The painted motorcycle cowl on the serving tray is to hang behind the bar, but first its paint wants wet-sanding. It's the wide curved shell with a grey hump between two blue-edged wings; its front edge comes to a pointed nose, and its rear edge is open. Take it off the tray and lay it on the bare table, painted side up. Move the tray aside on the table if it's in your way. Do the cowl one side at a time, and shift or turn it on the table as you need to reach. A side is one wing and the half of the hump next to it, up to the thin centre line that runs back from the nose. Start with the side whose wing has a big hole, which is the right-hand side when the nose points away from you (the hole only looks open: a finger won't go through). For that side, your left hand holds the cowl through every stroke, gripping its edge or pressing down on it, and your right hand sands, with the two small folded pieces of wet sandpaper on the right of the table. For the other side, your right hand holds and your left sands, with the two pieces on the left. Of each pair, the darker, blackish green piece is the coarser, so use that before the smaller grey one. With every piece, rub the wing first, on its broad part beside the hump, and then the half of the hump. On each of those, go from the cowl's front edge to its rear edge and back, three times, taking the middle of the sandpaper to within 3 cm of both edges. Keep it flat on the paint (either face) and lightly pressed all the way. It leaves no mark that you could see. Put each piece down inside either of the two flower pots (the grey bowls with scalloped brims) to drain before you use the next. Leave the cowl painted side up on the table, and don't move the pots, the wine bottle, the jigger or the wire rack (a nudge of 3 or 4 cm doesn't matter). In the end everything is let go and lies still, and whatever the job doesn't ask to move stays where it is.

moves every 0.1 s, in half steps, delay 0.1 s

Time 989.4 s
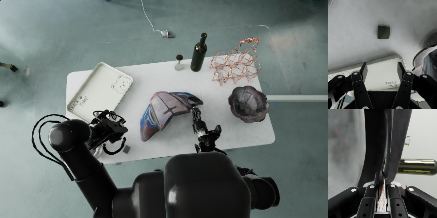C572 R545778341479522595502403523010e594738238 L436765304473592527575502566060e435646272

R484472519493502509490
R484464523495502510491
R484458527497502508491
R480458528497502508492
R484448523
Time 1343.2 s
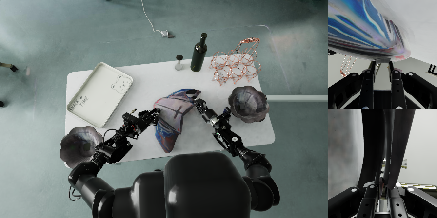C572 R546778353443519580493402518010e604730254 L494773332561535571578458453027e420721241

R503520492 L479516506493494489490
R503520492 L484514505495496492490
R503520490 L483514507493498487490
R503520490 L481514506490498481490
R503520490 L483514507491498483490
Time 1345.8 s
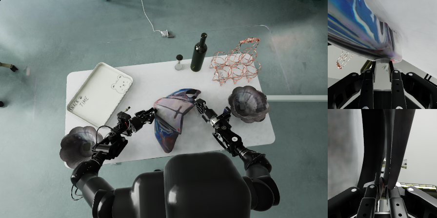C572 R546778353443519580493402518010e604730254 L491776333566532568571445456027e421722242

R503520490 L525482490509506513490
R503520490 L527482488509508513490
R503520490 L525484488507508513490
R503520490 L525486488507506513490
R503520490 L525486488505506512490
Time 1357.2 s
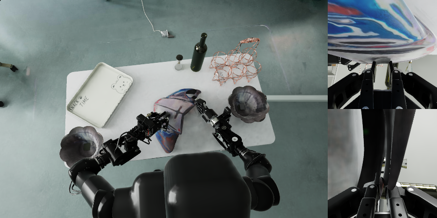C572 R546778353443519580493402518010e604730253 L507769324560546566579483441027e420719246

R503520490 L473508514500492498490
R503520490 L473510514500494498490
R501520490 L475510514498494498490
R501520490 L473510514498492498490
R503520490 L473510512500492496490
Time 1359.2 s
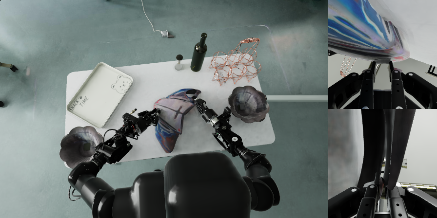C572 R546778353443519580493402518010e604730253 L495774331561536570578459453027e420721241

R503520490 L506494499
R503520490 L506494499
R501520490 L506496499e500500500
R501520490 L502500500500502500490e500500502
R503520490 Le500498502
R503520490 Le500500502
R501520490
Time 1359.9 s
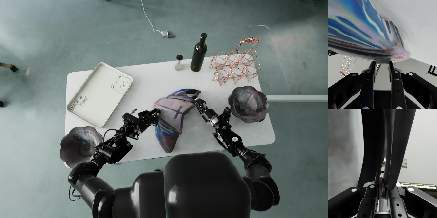C572 R546778353443519580493402518010e604730253 L495774331561536570578459453027e420721241

R501520490
R503520490
R503520490
R501520490
R501520490
R503520490
R503520490
R501520490
R501520490
R503520490
R503520490
R501520490
R501520490 L496504502500498502490
R503520490 L492506505501494506490
R503520490 L485510507498494498490
R501520490 L483512507495494488490
R501520490 L481516508493494487490
R503520490 L479518508493494489490
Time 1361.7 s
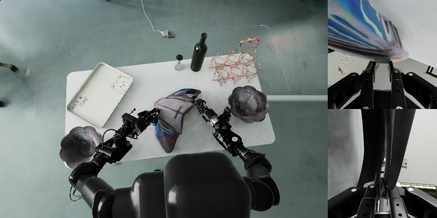C572 R546778353443519580493402518010e604730253 L494774332562534571577455455027e421721241

R503520490 L481516506495496494490
R501520490 L482516504491496489490
R501520490 L480516504488498481490
R503520490 L482516504491498485490
R503520490 L488512505
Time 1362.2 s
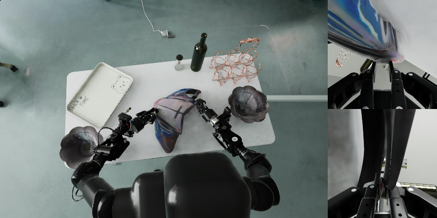C572 R546778353443519580493402518010e604730253 L491776333565530569570442459027e422723242

R501520490 L496510504
R501520490 L496508502
R503520490 L496508500
R503520490 L496508500
R501520490 L496508500
R501520490 L496508500
R503520490 L496508500
R503520490 L496508500
R501520490 L496508500
R501520490 L496508500
R503520490 L496508500
R503520490 L496508500
R501520490 L496508500
R501520490 L496508500
R503520490 L500502498498502500490
R503520490 L504496494498506498490
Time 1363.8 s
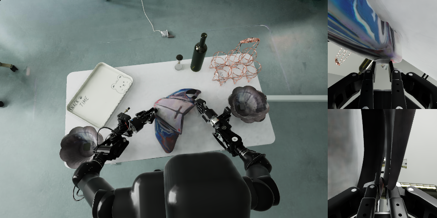C572 R546778353443519580493402518010e604730253 L491776333566529569569440460027e423723242

R501520490 L509492493502506504490
R501520490 L513490491507504513490
R503520490 L517486489509506515490
R503520490 L519486490509506515490
R501520490 L519488492509504515490
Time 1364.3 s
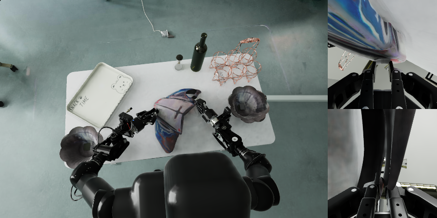C572 R546778353443519580493402518010e604730253 L492775332566533568573448455027e421722242

R501520490 L523484490509506515490
R501520490 L523486488507506515490
R501520490 L521488490505506514490
R501520490 L519490490505506512490
R501520490 L521488490505506510490
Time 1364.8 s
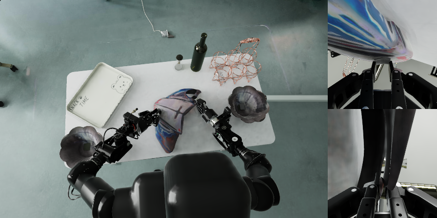C572 R546778353443519580493402518010e604730253 L496773330563538568577461450027e419720242

R501520490 L521490490503506508490
R501520490 L519490490501506508490
R501520490 L519490492501504506490
R501520490 L519492492503504506490
R501520490 L519492492503504506490
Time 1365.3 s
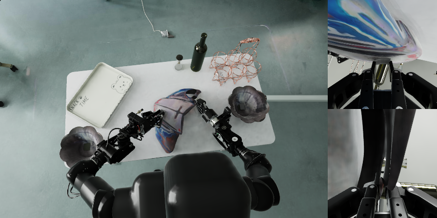C572 R546778353443519580493402518010e604730253 L500771328562542566578469446027e419719244

R501520490 L521492490502504504490
R501520490 L521492490500506502490
R501520490 L519492492500506502490
R501520490 L519492490502504502490
R501520490 L519492490502504502490
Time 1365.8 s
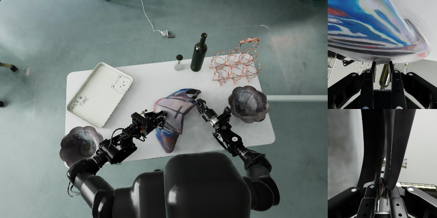C572 R546778353443519580493402518010e604730253 L504770326563544564577472443027e419719245

R501520490 L519492492502504504490
R501520490 L519494492501504506490
R501520490 L521492490504504504490
R501520490 L521492490504504504490
R501520490 L519494492502504502490
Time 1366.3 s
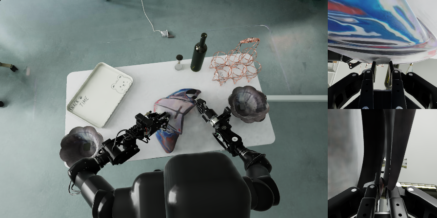C572 R546778353443519580493402518010e604730253 L508769323563546563577477440027e420719246

R501520490 L521494492502504502490
R501520490 L519494490504504504490
R501520490 L521494488504504504490
R501520490 L519494490504504504490
R501520490 L521494490504504504490
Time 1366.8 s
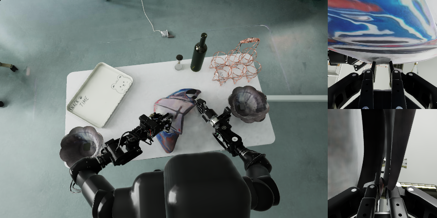C572 R546778353443519580493402518010e604730253 L512768322562546563576482438027e421719247

R501520490 L521494488504504504490
R501520490 L519496490506504504490
R501520490 L519496490506504504490
R501520490 L519496490506504504490
R501520490 L521496488504504502490
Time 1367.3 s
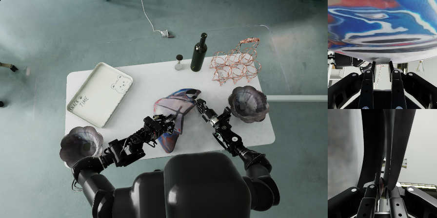C572 R546778353443519580493402518010e604730253 L516768319562547563575489435027e423720248

R501520490 L519496490504504502490
R501520490 L519496490
R501520490 L519498490504504502490
R501520490 L519498490502504504490
R501520490 L519498490500504504490
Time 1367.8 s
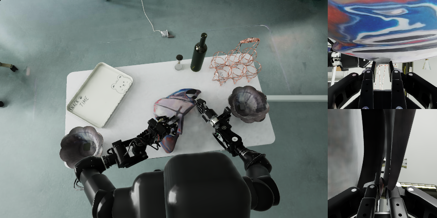C572 R546778353443519580493402518010e604730253 L520767317562547563573494432027e425721249

R501520490 L521496486502506504490
R501520490 L517498487503504506490
R501520490 L513498493
R501520490 L510498495503502508490
R501520490 L508500495509502517490
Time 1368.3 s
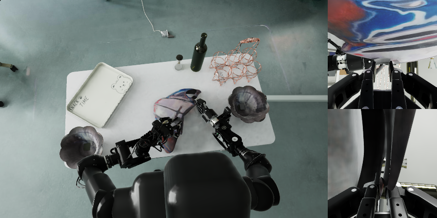C572 R546778353443519580493402518010e604730253 L523767315561549562572499430027e427722251

R501520490 L513500493510500519490
R501520490 L513502493509500517490
R501520490 L511504493503502508490
R501520490 L506504495
R501520490 L502504498
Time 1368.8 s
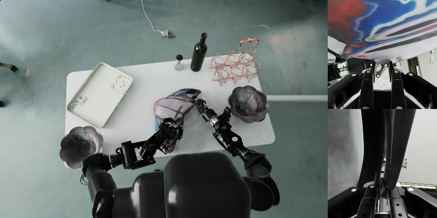C572 R546778353443519580493402518010e604730253 L525767314555552566571513430027e431723253

R501520490 L502504498e505508492
R501520490 L500504498e505506492
R501520490 L498504498
R501520490 L498504498
R501520490 L498504500
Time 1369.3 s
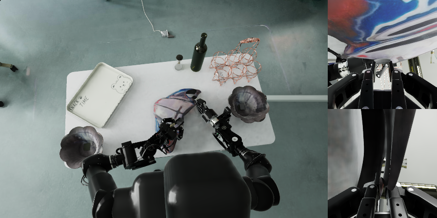C572 R546778353443519580493402518010e604730253 L525767314556552565570513430027e431724252

R501520490 L498504500
R501520490 L498504500
R501520490 L498504500
R501520490 L498504500
R501520490 L498504500
R501520490 L498504500
R501520490 L498504500
R501520490 L490502503500496500490
R501520490 L482502504500494498490
R501520490 L477502508499494494490
R501520490 L475504514497496492490
R501520490 L472504518497496492490
R501520490 L470502520499494494490
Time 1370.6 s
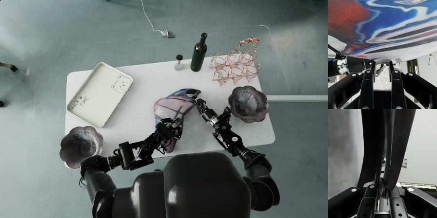C572 R546778353443519580493402518010e604730253 L523767314558549565572506431027e429723250

R501520490 L470504520498492498490
R501520490 L472504518498494498490
R501520490 L472504518498494498490
R501520490 L470504520498492500490
R501520490 L470504518498494500490
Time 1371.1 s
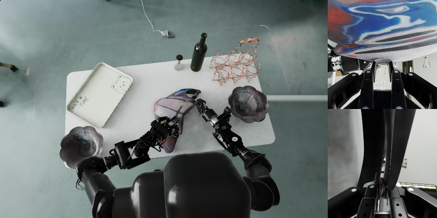C572 R546778353443519580493402518010e604730253 L519767317558549565574500433027e426722249

R501520490 L470504518498494500490
R501520490 L470506518496494498490
R501520490 L472506518496494496490
R501520490 L470506518496494498490
R501520490 L470506518496494498490
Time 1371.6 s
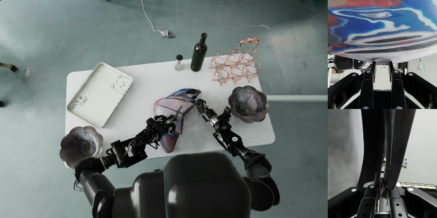C572 R546778353443519580493402518010e604730253 L516768319559549565576494435027e424721248

R501520490 L470506518498494498490
R501520490 L470506518498492498490
R501520490 L472506518498492498490
R501520490 L473506516498494498490
R501520490 L473508516498494498490
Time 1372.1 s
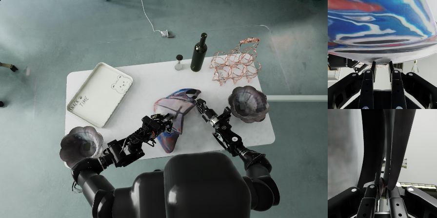C572 R546778353443519580493402518010e604730253 L512768321559548565578489438027e422720247

R501520490 L470508518498494496490
R501520490 L473508516498494496490
R501520490 L469508515498494498490
R501520490 L473508516500494498490
R501520490 L471508516500492500490
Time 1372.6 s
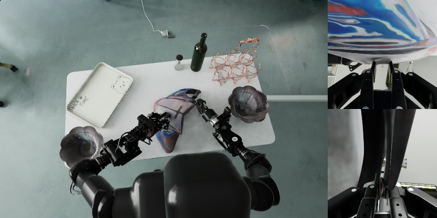C572 R546778353443519580493402518010e604730253 L508769324560546566579483441027e421720245

R501520490 L475508514500494500490
R501520490 L473508514502494500490
R501520490 L473508516500494498490
R501520490 L473508514500494498490
R501520490 L473508516500492498490
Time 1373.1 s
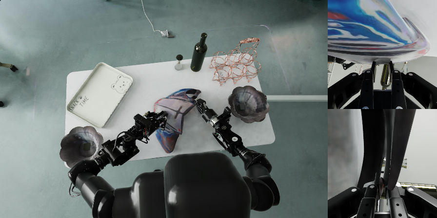C572 R546778353443519580493402518010e604730253 L504770326559545568580480443027e420720244

R501520490 L475508514500494498490
R501520490 L475508514500494496490
R501520490 L471510514500492496490
R501520490 L473512512498492496490
R501520490 L475512512499494494490
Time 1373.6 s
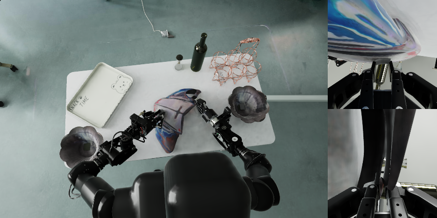C572 R546778353443519580493402518010e604730253 L500772328558542570581475447027e420720243

R501520490 L473512512497494492490
R501520490 L473512512495492490490
R501520490 L475512512495494490490
R501520490 L477512510495494488490
R501520490 L475512512495494488490
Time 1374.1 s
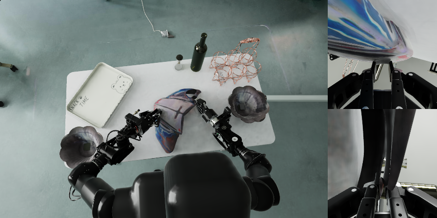C572 R546778353443519580493402518010e604730253 L496773330560538571580464451027e420721241

R501520490 L479512510493494487490
R501520490 L479514510493494487490
R501520490 L481512508493496487490
R501520490 L483510509495496494490
R501520490 L485508507495498490490
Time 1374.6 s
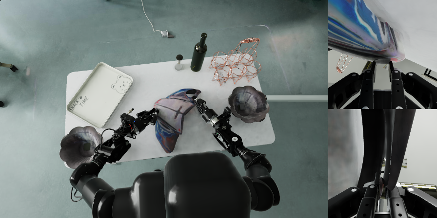C572 R546778353443519580493402518010e604730253 L492776332562534571576452457027e421722241

R501520490 L489506507494500481490
R501520490 L485508509492498481490
R501520490 L491504507495498490490
R501520490 L498502506
R501520490 L502498504
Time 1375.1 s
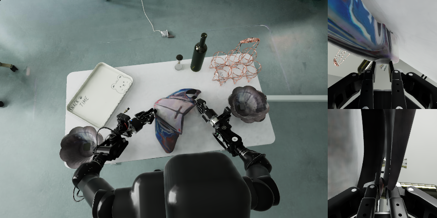C572 R546778353443519580493402518010e604730253 L490777333565531569570440461027e423723241

R501520490 L502498504
R501520490
R501520490
R501520490
R501520490
R501520490
R501520490
R501520490
R501520490
R501520490
R501520490
R501520490
R501520490
R501520490 L502498502
R501520490
R501520490
R501520490
R501520490
R501520490
R501520490
R501520490
R501520490
R501520490
R501520490
R501520490
R501520490
R501520490
R501520490 L502500500
R501520490
R501520490
R501520490
R501520490
R501520490
R501520490
R501520490
R501520490
R501520490
R501520490
R501520490
R501520490
R501520490
R501520490
R501520490 L502494500
R501520490 L502486500
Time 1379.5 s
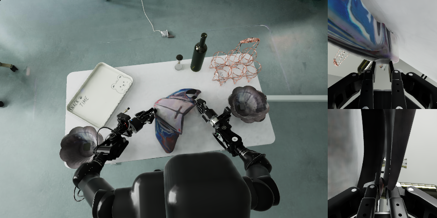C572 R546778353443519580493402518010e604730253 L490777333565531570570441461027e423723241

R501520490 L500468498
R501520490 L494454500
R501520490 L473454492495502508490
R501520490 L457458480489504513490
R501520490 L438466477487506517490
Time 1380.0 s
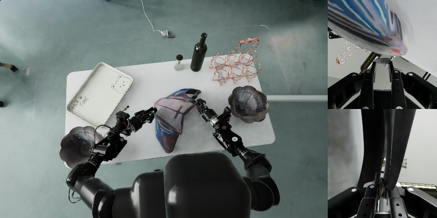C572 R546778353443519580493402518010e604730253 L489769331566535567571441461027e417719240

R501520490 L430474472484508519490
R501520490 L436482477486504519490
R501520490 L436480477486504519490
R501520490 L434482468484508521490
R501520490 L434482476486506519490
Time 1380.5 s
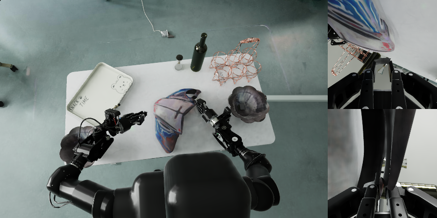C572 R546778353443519580493402518010e604730253 L475764323563554556577446465027e407706237

R501520490 L434480476486506519490
R501520490 L432480472484506521490
R501520490 L436478477486504519490
R501520490 L438480477486504519490
R501520490 L434480472484506521490
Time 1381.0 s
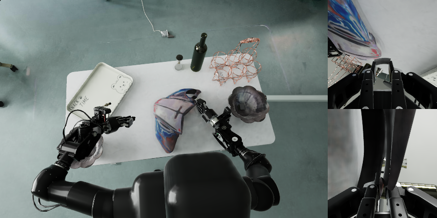C572 R546778353443519580493402518010e604730253 L460761315556571542583454467027e401693235

R501520490 L438480477487506517490
R501520490 L436484477489502517490
R501520490 L430488472488498519490
R501520490 L436488473491496517490e491446485
R501520490 L436490471495494516490e494444477
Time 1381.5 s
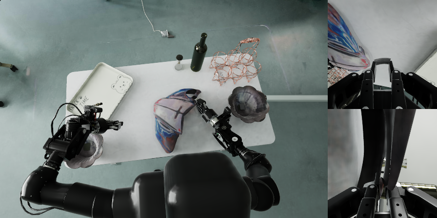C572 R546778353443519580493402518010e604730253 L445758307545584530588463470027e399683233

R501520490 L428486474499490516490
R501520490 L428490472499490516490
R501520490 L431500466499486516490
R501520490 L429502464503484516490
R501520490 L427502460503482516490
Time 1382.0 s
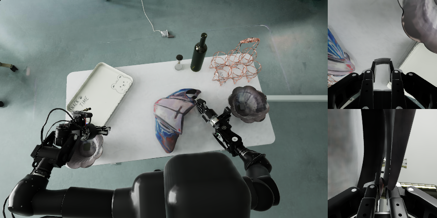C572 R546778353443519580493402518010e604730253 L429757299531590532594475478027e398672226

R501520490 L452500474499488510490
R501520490 L454502474501488510490
R501520490 L442502471503486512490
R501520490 L427504460501482516490
R501520490 L452500476501488510490
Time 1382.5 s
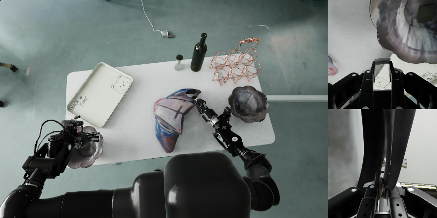C572 R546778353443519580493402518010e604730253 L416758292517591537598486490027e399663219

R501520490 L454502474501488510490
R501520490 L442504469505486512490
R501520490 L433506462503484514490
R501520490 L437514467501484514490
R501520490 L440524471503484512490
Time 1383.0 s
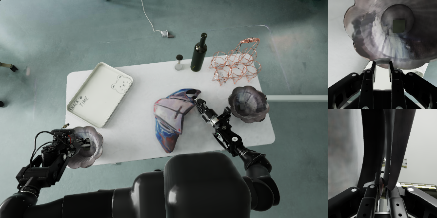C572 R546778353443519580493402518010e604730253 L402759285503592540600496501027e401657215

R501520490 L458540478501488508490
R501520490 L469550487501492506490
R501520490 L490562501
R501520490 L496568502
R501520490 L501564506
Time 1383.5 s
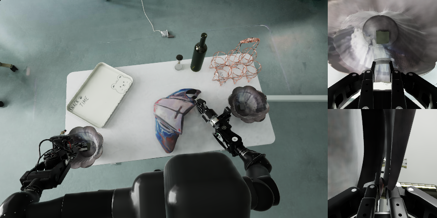C572 R546778353443519580493402518010e604730253 L394771282495591542600502508027e400661217

R501520490 L502556504
R501520490 L502544504
R501520490 L500524502
R501520490 L496520502
R501520490 L494520501
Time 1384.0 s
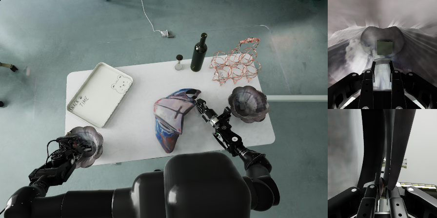C572 R546778353443519580493402518010e604730253 L395782283495591541600502508027e398671221

R501520490 L498522500
R501520490 L498518502
R501520490 L496514502
R501520490 L496514502
R501520490 L496514500
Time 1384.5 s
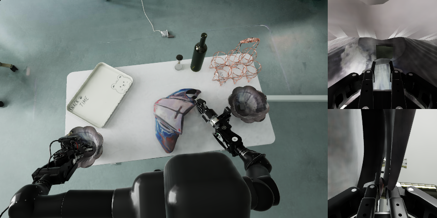C572 R546778353443519580493402518010e604730253 L395786284495591541600501508027e398675222

R501520490 L496514500
R501520490 L494508500
R501520490 L496502500
R501520490 L496500500
R501520490 L496498500
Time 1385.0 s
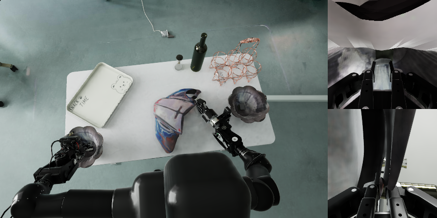C572 R546778353443519580493402518010e604730253 L394788284495591541600502508027e398677222

R501520490 L496498500
R501520490 L496498500
R501520490
R501520490
R501520490
R501520490
R501520490
R501520490
R501520490
R501520490 L500500500500500500514
R501520490 L500500500500500500514
R501520490 L500500500500500500512
R501520490
R501520490
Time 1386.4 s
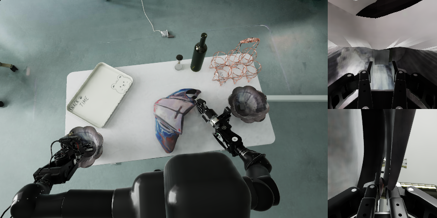C572 R546778353443519580493402518010e604730253 L394788284495591542600502509039e398676222

R501520490
R501520490
R501520490
R501520490
R501520490
R501520490
R501520490
R501520490
R501520490
R501520490
R501520490
R501520490
R501520490
R501520490
R501520490
R501514490496500498527 L500494498
R501508490496500498527 L500486498
R501506492496498500521 L502466496
R500492500 L502450496
R504488502 L498432498
